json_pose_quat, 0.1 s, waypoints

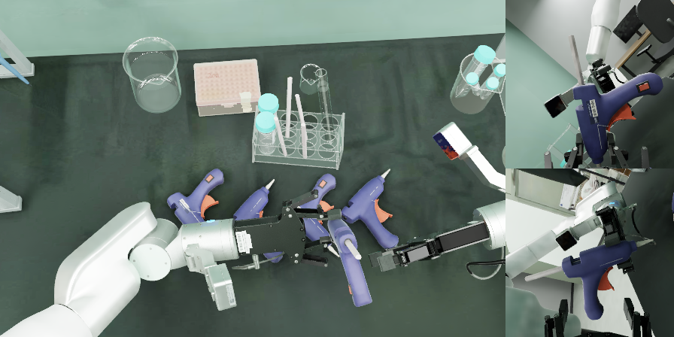R 348 -102 213, -24 96 -14, 37 -4 -93, 70. L 402 -40 197, 3 -98 17, -70 -15 -70, 31. Camera 68 78 1071, 44 -1 -90, -2 -100 0
{"right": {"position": [0.348, -0.102, 0.213], "rotation": [0.656, -0.719, -0.225, -0.038], "gripper": 0.070}, "left": {"position": [0.402, -0.040, 0.197], "rotation": [0.279, 0.255, -0.591, 0.713], "gripper": 0.031}}

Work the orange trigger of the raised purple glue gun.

{"right": {"position": [0.344, -0.088, 0.212], "rotation": [0.654, -0.718, -0.233, -0.040], "gripper": 0.071}, "left": {"position": [0.402, -0.040, 0.196], "rotation": [0.279, 0.256, -0.590, 0.713], "gripper": 0.000}}
